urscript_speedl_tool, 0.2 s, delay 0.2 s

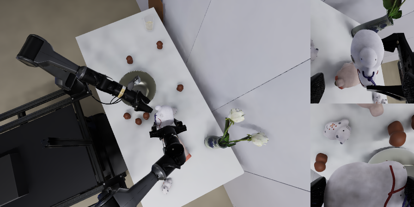R 46 768 88, -13 80 59, -98 -2 -19, 88. L -31 719 166, 84 42 -35, 14 -79 -60, 88. Camera 953, 0 97 23, 100 0 0

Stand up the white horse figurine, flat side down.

speedl(in_tool([0.000, 0.000, 0.000, 0.00, 0.00, 0.00]), a=5) # right
rq_move(133) # right
speedl(in_tool([0.000, 0.000, 0.000, 0.00, 0.00, 0.00]), a=5) # left
rq_move(31) # left
